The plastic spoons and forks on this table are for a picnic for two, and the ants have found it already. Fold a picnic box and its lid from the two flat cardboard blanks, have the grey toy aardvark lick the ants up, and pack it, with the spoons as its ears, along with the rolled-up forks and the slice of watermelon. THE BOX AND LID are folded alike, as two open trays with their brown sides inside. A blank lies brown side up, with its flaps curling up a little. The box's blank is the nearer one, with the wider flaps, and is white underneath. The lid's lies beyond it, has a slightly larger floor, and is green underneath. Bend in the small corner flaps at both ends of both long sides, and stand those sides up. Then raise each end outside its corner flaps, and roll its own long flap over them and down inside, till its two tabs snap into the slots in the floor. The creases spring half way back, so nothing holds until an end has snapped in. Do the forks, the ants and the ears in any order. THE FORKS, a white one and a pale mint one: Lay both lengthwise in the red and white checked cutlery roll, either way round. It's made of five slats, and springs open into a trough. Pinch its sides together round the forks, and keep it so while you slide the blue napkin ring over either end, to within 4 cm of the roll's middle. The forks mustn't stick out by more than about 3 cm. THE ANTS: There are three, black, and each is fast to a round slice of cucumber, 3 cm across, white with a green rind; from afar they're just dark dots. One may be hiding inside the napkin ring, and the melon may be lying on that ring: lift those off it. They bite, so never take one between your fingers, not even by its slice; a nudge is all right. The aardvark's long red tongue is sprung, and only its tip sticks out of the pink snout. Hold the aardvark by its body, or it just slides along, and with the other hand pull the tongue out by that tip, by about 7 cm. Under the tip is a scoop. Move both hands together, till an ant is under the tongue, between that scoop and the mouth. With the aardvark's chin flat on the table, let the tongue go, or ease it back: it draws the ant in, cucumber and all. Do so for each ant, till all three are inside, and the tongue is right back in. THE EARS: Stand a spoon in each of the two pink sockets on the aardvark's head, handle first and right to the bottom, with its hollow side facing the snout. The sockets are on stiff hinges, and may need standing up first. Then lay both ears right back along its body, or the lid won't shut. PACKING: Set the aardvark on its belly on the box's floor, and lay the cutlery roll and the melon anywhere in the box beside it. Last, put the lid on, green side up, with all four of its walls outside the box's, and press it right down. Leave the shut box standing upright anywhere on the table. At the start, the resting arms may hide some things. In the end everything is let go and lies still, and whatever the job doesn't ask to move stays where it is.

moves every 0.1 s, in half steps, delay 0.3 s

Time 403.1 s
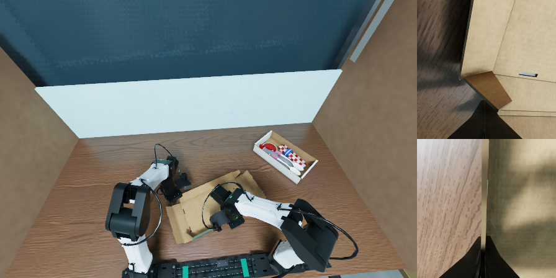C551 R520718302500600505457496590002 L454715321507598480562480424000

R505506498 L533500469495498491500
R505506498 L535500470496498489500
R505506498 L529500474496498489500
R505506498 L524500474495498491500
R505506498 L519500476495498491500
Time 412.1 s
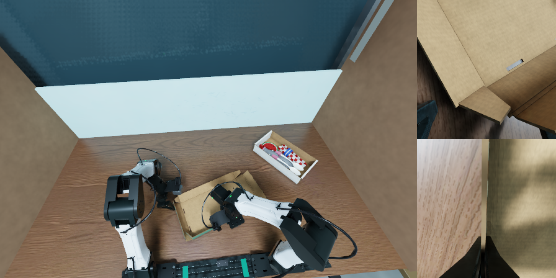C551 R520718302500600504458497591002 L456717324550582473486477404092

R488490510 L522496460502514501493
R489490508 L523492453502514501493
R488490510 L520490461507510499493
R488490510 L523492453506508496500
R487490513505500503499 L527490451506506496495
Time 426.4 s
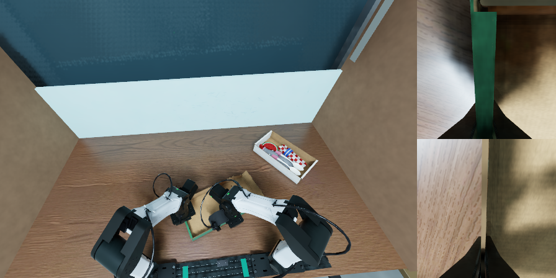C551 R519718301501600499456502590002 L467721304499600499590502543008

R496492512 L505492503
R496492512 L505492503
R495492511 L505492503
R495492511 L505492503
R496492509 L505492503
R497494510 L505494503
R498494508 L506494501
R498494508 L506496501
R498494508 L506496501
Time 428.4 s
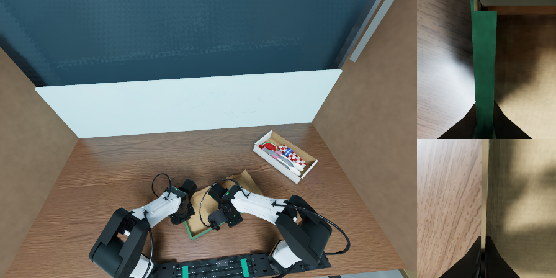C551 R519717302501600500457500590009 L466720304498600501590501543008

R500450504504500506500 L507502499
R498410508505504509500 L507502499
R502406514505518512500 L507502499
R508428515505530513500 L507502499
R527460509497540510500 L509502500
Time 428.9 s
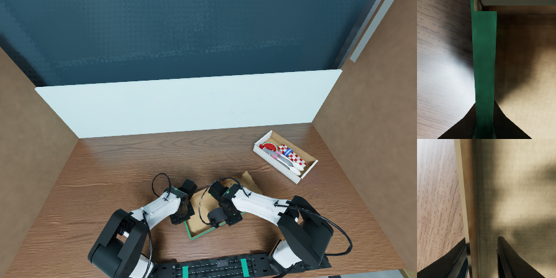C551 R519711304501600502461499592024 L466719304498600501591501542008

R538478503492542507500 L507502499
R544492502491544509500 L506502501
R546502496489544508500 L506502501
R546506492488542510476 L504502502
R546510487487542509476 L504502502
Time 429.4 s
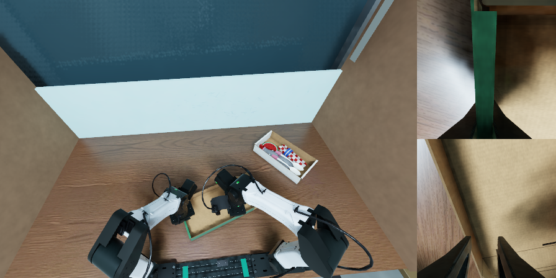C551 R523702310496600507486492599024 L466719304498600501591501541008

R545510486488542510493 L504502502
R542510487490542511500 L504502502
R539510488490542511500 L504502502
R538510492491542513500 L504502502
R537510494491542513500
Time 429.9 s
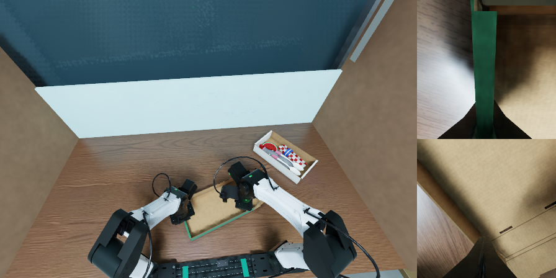C551 R532700315494599509521492597000 L466719304498600501591501541008

R535508493494542513500
R533508492494542513500
R533508492496542513500
R534510495496542513500
R532510494496542513500
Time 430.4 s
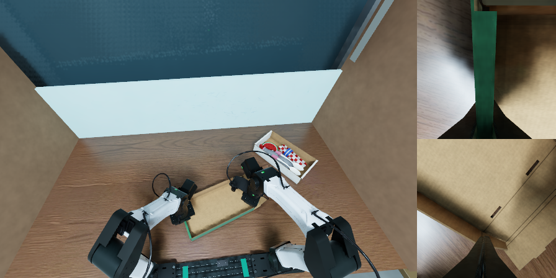C551 R542699320493599513556493582000 L466719304499600501591500541008

R530502502498540513500
R524496505503536513500
R515492505503526513500
R516494504504524511500
R516494504502524510500
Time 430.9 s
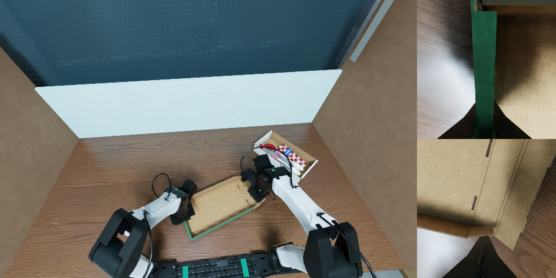C551 R550698324494598519580494559000 L466720303499600500591501542008

R513494504502522510500
R506494501503514508500
R498494499504506506500
R496496496
R494502490498494504500
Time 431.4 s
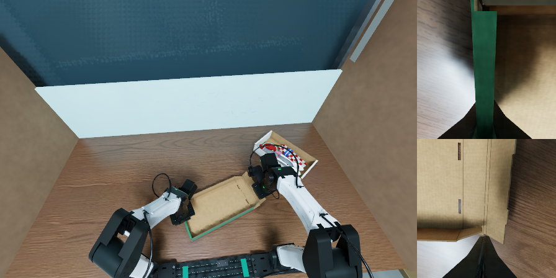C551 R555697327495597522591496542000 L466720303499600500591501542008

R494506486496492503500
R493512483494492504500
R493516479492492503500
R492522476487490503500
R492520476487490503500
R494520477489490504500
R493516479492490503500
R493516479492490503500
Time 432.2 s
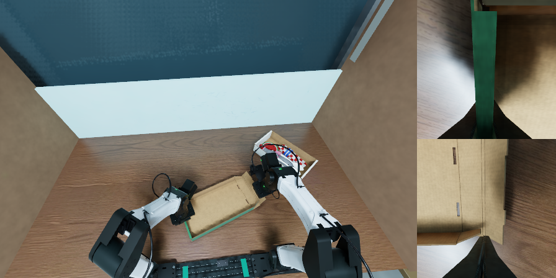C551 R555697327495597522592496539000 L466720303499600500591501542008

R493516479492490503500
R493516479492490503500
R493516479492490503500
R493516479492490503500
R493516479492490503500
R495514479492492503500
R495510487495494502500
R496506494
R498504495
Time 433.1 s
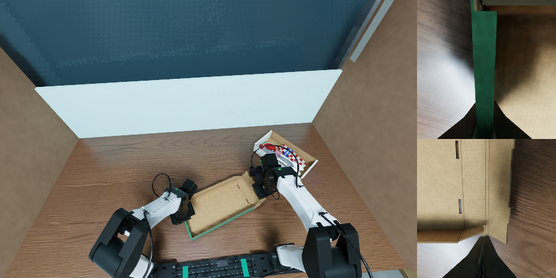C551 R554699325494598519591498541000 L466720304499600500591501542008

R498504495
R499504497
R499504497
R500504496
R499504497
R497504496
R497504496
R499504497
R500504496
R500504496
R499502497
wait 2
R507518472488500496500
R514532444479500492500
R516534441478500491500
R518542446478500487500
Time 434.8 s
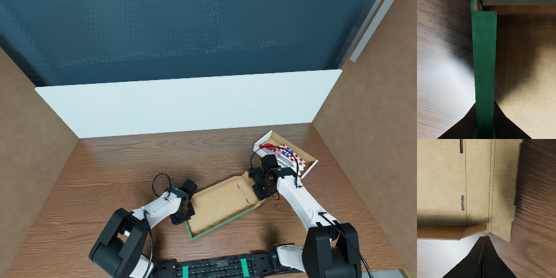C551 R554700324493598517590499543000 L466720304499600500591501542008

R520550450477498484500
R519570462480498486500
R512584481488498488500
R508558497497498492500
R496520518501498494500
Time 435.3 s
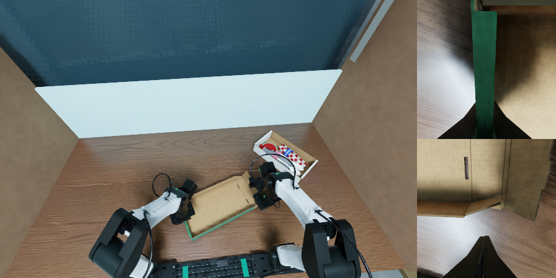C551 R556710312497600499591503542000 L466720304499600500591501542008

R484492546507500495500
R475488559509500495500
R473484565511502496500
R468488565509504495500
R462490568506504496500
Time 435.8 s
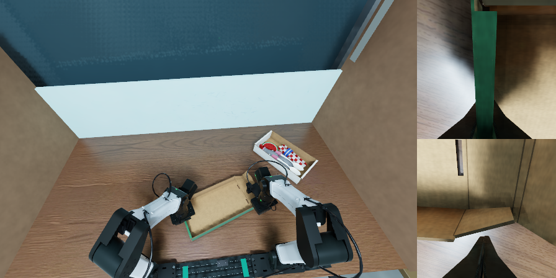C551 R555717312499600496590503544000 L466720304499600500591501542008

R471490555506504496500
R485492535505504498500
R491454527505504498500
R491416531505504498500
R479424565512504499500
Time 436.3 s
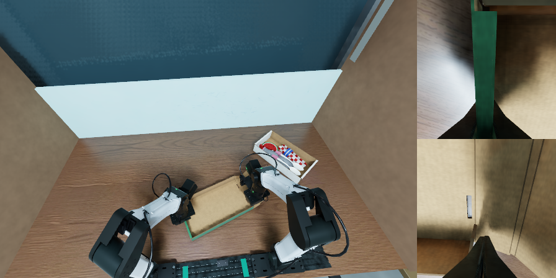C551 R550716321501600497589501545000 L466720304499600500590501543008

R470448592515502501500
R470474588510502498500
R472492580
R468492582
R471490582505502498500
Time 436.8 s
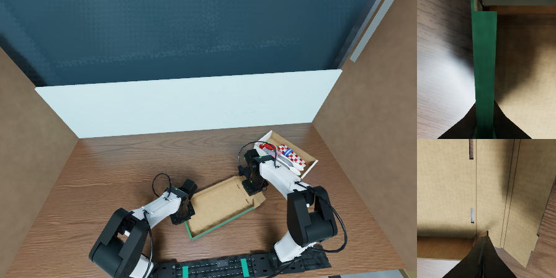C551 R547706330500600499590500544000 L466720304499600500591501542008

R470490583505502498500
R468492587505502498500
R468494582505502498500
R468498582505502498500
R467500584505502498500
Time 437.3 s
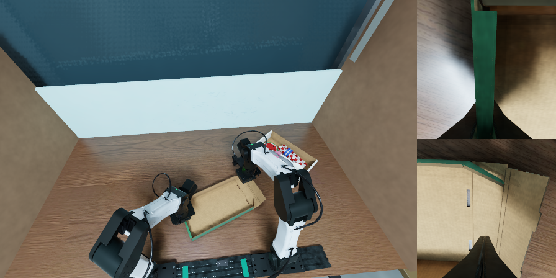C551 R541706345500600497590501544000 L466720304499600500591501542008

R470502579505502498500
R480530550
R488556525502504496500
R493576510499504497500
R497566496496502496500
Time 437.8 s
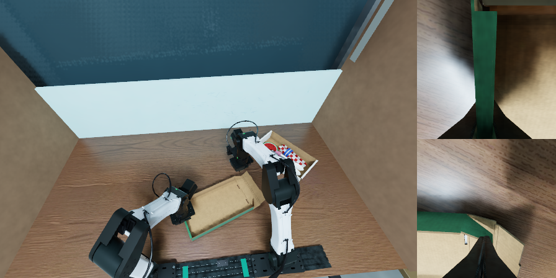C551 R536708360500600498590501544000 L466720304499600500591501542008

R499532479497502496500
R500494473505502498500
R501482467507502499500
R499466470511502501500
R497468483509502500500
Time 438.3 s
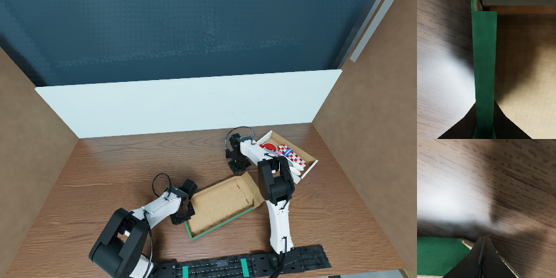C551 R536718360501600496590501544000 L466720304499600500591501542008

R497478483507502499500
R499484484507502499500
R500482482507500499500
R497480487509500500500
R498478490509500500500
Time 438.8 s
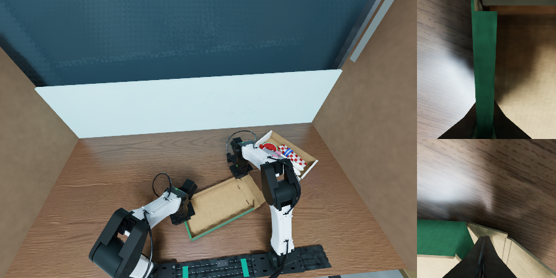C551 R537717353501600496590501543000 L466720303499600500591501541008

R498480490509500500500
R498480490509502500500
R496480496509502500500
R495480502509502500500
R493480505509500500500
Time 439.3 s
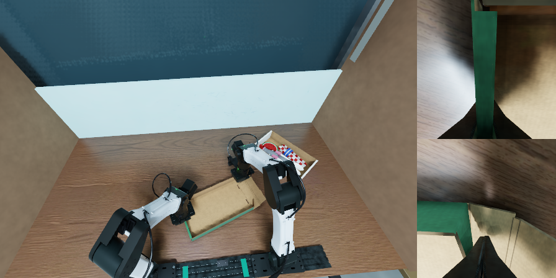C551 R538717349501600496590501544000 L466720303499600500591501542008

R495480506509500500500
R495480506509500500500
R495482506509500500500
R495482506509500500500
R495482506509500500500
R495480506509500500500
R494480508509500500500
R495482506507502499500
R497488505505502498500
R497488505505502498500
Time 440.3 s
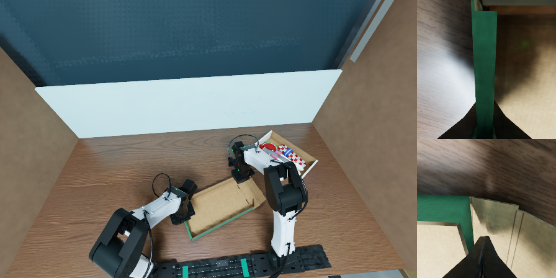C551 R538717348501600497590501544000 L466720303499600500591501542008

R496488507505502498500
R497488505505500498500
R497488505505500498500
R497488505
R497488505
R496488507
R497490505
R499492506
R500492504
R499494506
R500494504
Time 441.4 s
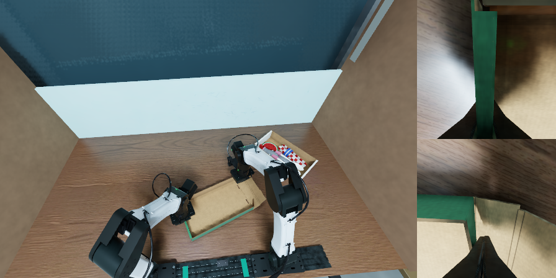C551 R537716348501600499590500544000 L466720303499600500591501542008

R499494506
R500494504
R500494504
R500494504
R500494504
R500494504
R500494504
R502450510504502506500
R503406517501504512500
R522410520494502526500
R534440526491502540500
R558482509481500547500
R558502500479494552500
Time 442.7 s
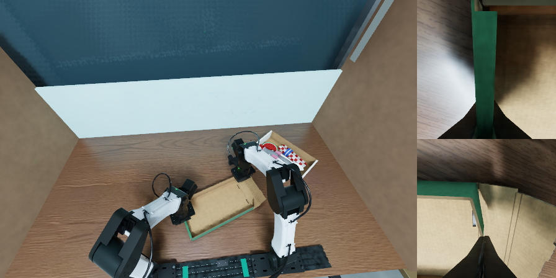C551 R538708347500600496590502543000 L466720304499600500591501542008

R555512501480490555500
R555520501481490557500
R551528505481490560500
R547534512484490559500
R516556508490490547500
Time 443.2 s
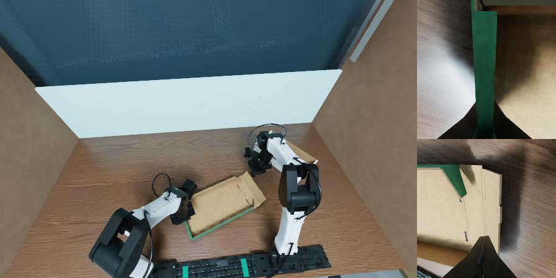C551 R552702347475596485589529535000 L466720304499600500591501542008

R485574499497490532500
R472560493499492520500
R469566482494494517500
R470576483491496513500
R467556481495498511500
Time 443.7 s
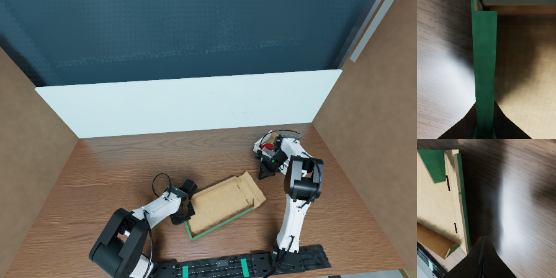C551 R560711347453585477578552534000 L466720304499600500591501542008

R460526478496498509500
R455508478496500509500
R455498482498502508500
R461486488502504505514
R468480488502504501509
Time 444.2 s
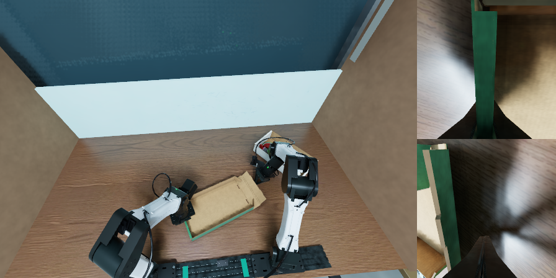C551 R554719344452584475576554537000 L466720304499600500591501542008

R470478489504504497519
R472480488505504494512
R473480487504504491517
R474480485503504490510
R466480479497502496508
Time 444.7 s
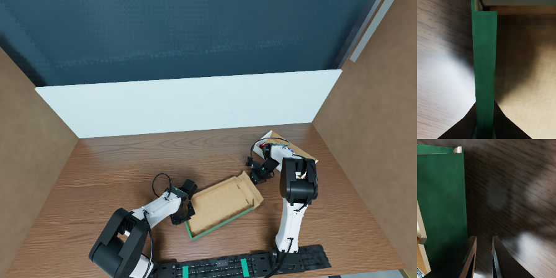C551 R549716343455587479577550539022 L466720304499600500591501542008

R460482478
R460480478496502504500
R461476479495504506500
R461484479496502504500
R465494480496502504500
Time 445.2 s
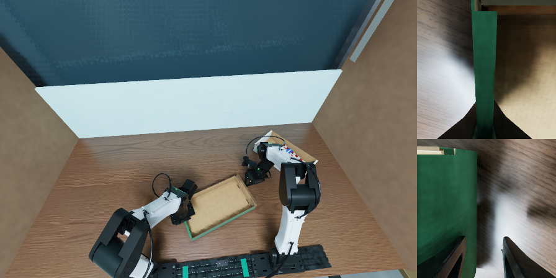C551 R544712341462591482581542540034 L466720304499600500591501542008

R471502481496502504500
R480510486496502503500
R484516488498502499500
R484520488497502496500
R488518488
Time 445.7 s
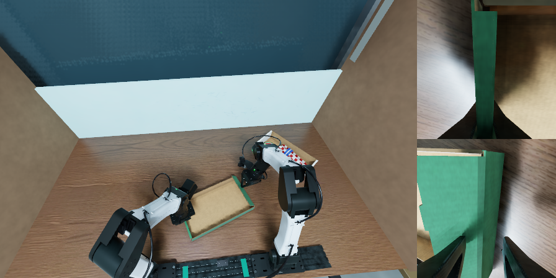C551 R540710339462591483582541540034 L466720304499600500591501542008

R494512490
R495510491
R497514492494500499500
R499518493492500498500
R499518493491500500500
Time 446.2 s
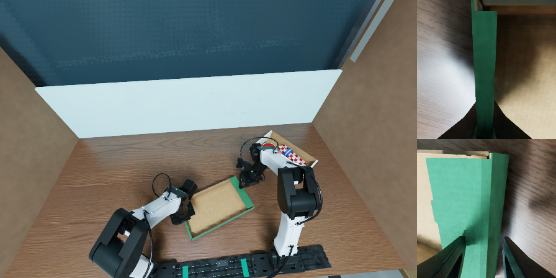C551 R538711338464592485583539540034 L466720304499600500591501542008

R499518493493500501500
R499518493493500501500
R499518493493500501500
R499518493493500501500
R499518493493500501500
R499516493493500501500
R499516493493500501500
R501514494494500499500
R501512494
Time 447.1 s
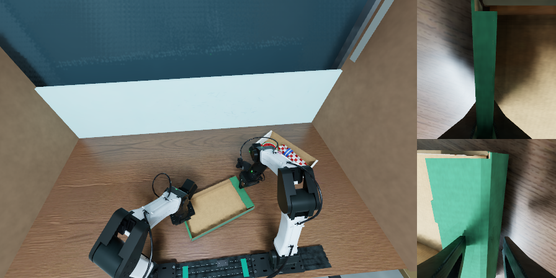C551 R538712338464592484583539540034 L466720304499600500591501542008

R501512494
R501512494
R501512494
R501512494
R500510496
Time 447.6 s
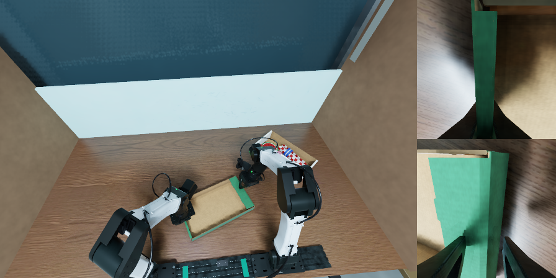C551 R538712338464592484583539539034 L466720304499600500591501542008

R502506496
R502504496
hold
hold
hold
